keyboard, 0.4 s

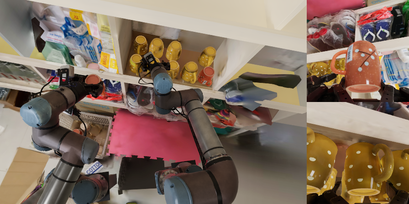R 65 837 547, -8 64 76, -99 0 -10, 87. L -206 698 352, 31 64 70, -91 -1 41, 64. Camera 920, 7 94 35, 100 -7 0

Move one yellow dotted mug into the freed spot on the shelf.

R> d2 r34 s16 L> x41
